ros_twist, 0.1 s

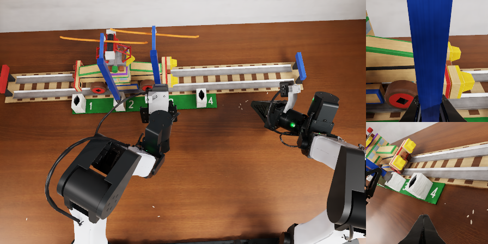R 393 -199 105, 60 73 -32, 45 -64 -62, 0. L 452 78 92, 97 0 -23, 0 -100 0, 16. Camera 29 22 899, 37 -1 -93, -4 -100 0

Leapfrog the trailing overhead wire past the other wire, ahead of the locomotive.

right_twist: {linear: {x: 0.000, y: 0.000, z: 0.000}, angular: {x: 0.00, y: 0.00, z: 0.00}}
right_gripper: {position: 0.000}
left_twist: {linear: {x: -0.014, y: 0.007, z: -0.126}, angular: {x: -0.05, y: 0.21, z: 0.03}}
left_gripper: {position: 0.000}
